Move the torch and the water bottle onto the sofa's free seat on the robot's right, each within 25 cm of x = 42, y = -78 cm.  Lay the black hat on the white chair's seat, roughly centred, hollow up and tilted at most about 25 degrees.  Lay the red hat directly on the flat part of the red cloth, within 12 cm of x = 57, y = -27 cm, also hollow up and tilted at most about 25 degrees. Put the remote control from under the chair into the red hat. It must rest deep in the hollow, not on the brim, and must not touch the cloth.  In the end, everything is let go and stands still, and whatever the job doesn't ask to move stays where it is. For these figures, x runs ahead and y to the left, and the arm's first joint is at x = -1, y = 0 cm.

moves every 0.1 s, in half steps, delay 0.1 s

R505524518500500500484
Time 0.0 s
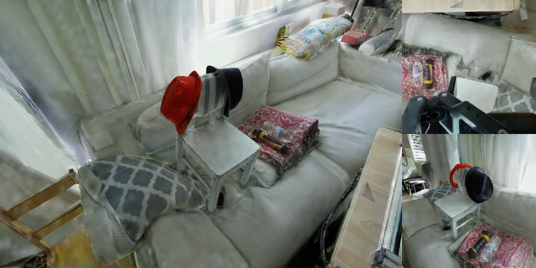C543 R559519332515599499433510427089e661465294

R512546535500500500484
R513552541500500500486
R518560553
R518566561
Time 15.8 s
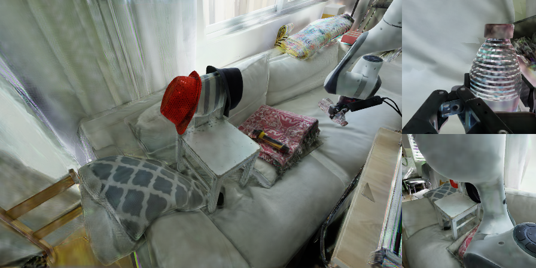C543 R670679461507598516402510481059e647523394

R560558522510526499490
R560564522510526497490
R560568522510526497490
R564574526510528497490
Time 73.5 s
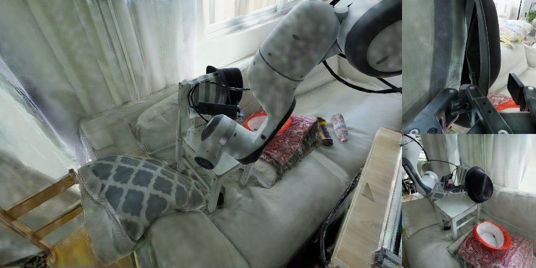C543 R523623429535501594593494465042e568527339

R490500507500492496500
R494500504
hold
hold
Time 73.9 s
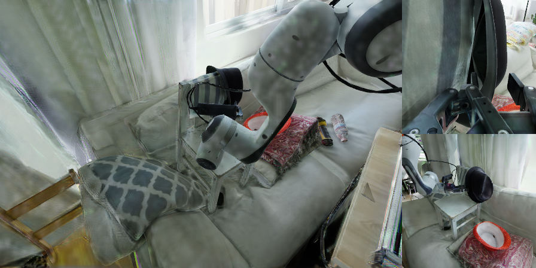C543 R522623429532500595594493468042e568527339

R500498500498500500460
R500498500498500500460
R502498500500500500460
R502500500500502500470
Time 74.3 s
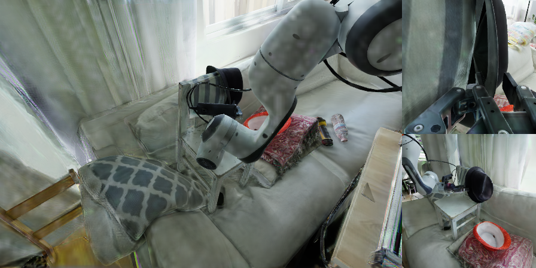C543 R521623429532500595595492469025e568527339

R502502500500502500480
R500502498500502500490
hold
hold
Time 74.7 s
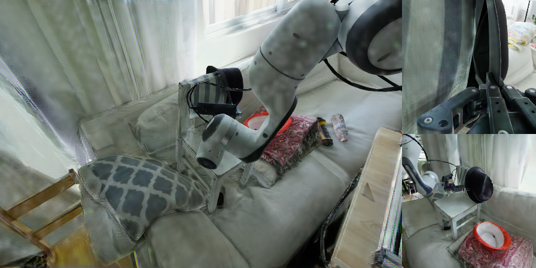C543 R522622430532500595595492469003e568526340

hold
hold
hold
hold
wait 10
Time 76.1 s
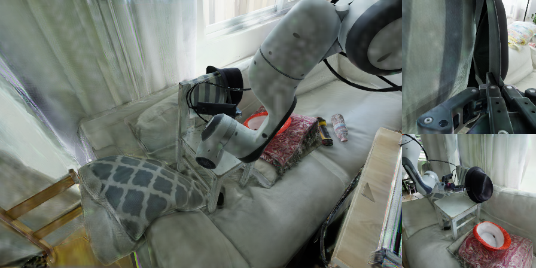C543 R521622429532501595594492468003e568527340

hold
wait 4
R523488506
R541474515
R564462520
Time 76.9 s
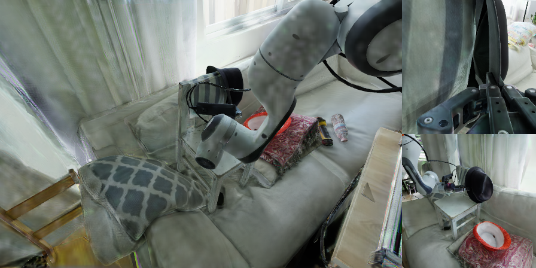C543 R522622430533500595594492467003e569526340

R580448525
R589444506497496512496
R589444482496492522497
R578454468494490524497
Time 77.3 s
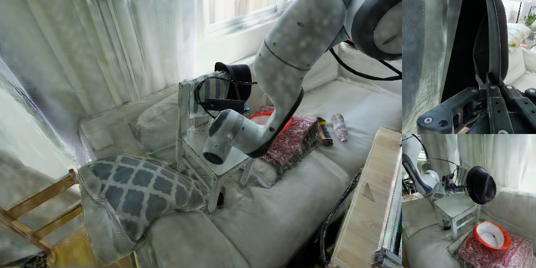C543 R532620431536500593593493464003e571520341

R573462449490488531497
R570470437487488537497
R564474439487488537497
R566476433487488539497
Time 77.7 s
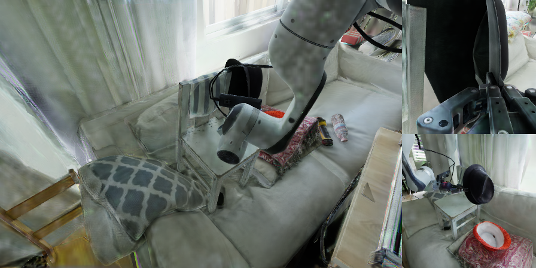C543 R541617424533507594594504466003e575508340

R567478429485490543497
R560480440487490539497
R558480434485490541497
R555482428485488543497
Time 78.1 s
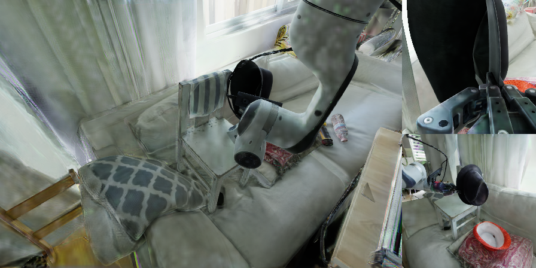C543 R548617414529517594593519468003e580497337

R548482439487490537497
R541482433487488539497
R535484425487486543497
R528486436489486539497
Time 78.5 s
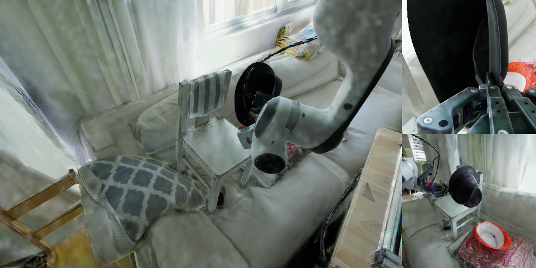C543 R553617403523527594589533469003e586489334

R517488431489486539497
R505490423487484541497
R497490428489484537497
R483490427489482539497
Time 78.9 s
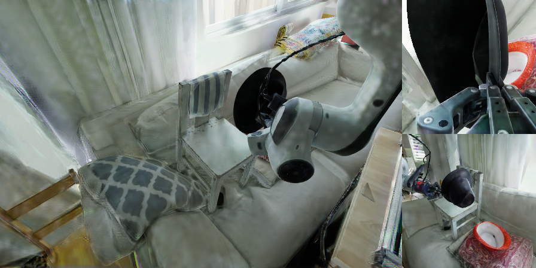C543 R554617392513535593583547470003e590483331

R469492426489482541497
R470492438489484537497
R462494447487482539497
R455496453485482543497
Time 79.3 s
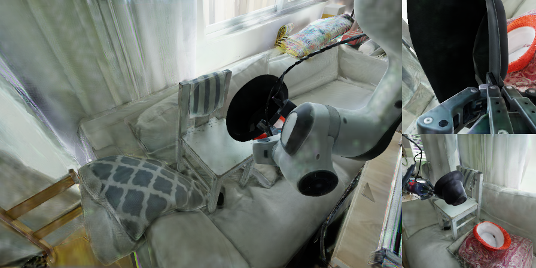C543 R548618382501540592576559473003e592481328

R451498465481480549497
R450498471480482552497
R453498483478482552497
R455500493475484550497
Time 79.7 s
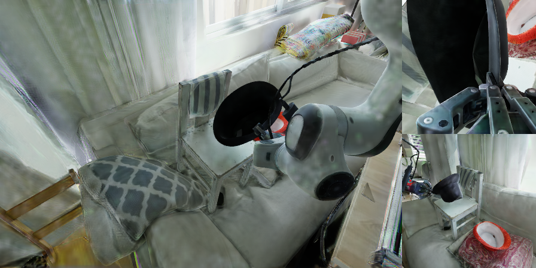C543 R538620376484545588562574474003e594480327

R458502503475484550497
R461506509473484548497
R461516509473484548497
R461528509473486546497
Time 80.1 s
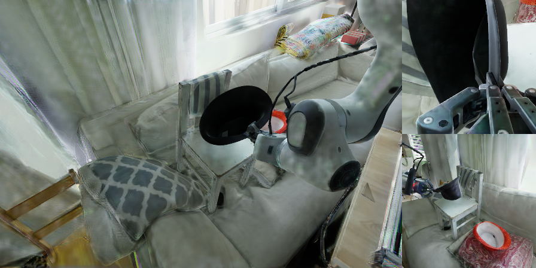C543 R529620376466546582544585471003e594480329

R468544508476488536497
R474552508480490527497
R478554508483492519497
R484542507487494513497
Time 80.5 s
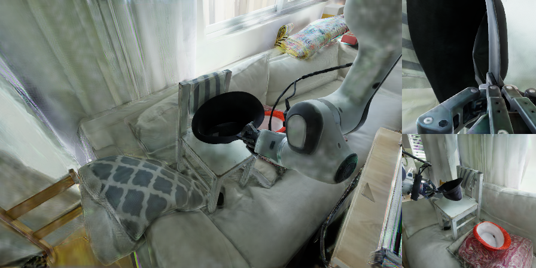C543 R523625377453545576529589464003e592482333

R490536507493494509497
R497528508494496506497
R499524508496496504497
R501524508496496504497
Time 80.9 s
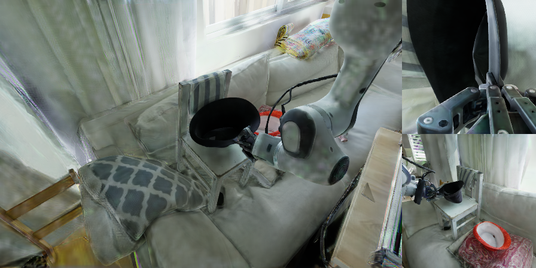C543 R520630378450546574525589462003e588487336

R503522508496496502497
R503522510498494502497
R505518510498494502497
R505514508
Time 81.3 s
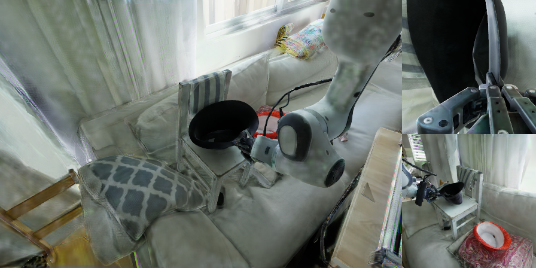C543 R519633378450546573524589461003e587489336

R507508508
R508504505
R508500505
R508500505
